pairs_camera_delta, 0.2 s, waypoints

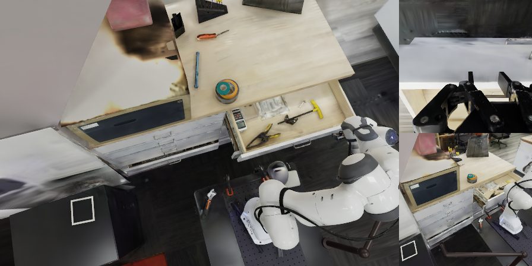R 767 5 1357, -11 -3 99, -96 27 -10, 44. Camera 1269, 0 -29 -96

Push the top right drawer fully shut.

position x=-19 y=+15 z=+25 rotation rx=+0.2 ry=+0.1 rz=-0.3 grip=-1
